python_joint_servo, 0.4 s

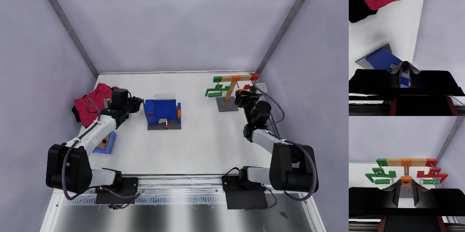R joints -5 76 27 50 -8 0, 404 -318 211, 100 4 3, 4 -100 0, 30. L joints -12 79 49 -10 -9 -97, 394 212 169, 78 -1 -63, 63 1 78, 18. Camera -114 14 860, 51 1 -86, -1 -100 -2
right.servo_j([-0.095, 1.333, 0.466, 0.881, -0.131, 0.002])
right.gripper.move(0.030)
left.servo_j([-0.204, 1.376, 0.862, -0.180, -0.156, -1.697])
left.gripper.move(0.018)

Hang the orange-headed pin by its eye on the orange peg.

right.gripper.move(0.000)
left.servo_j([-0.192, 1.554, 0.976, -0.204, -0.141, -1.696])
left.gripper.move(0.000)
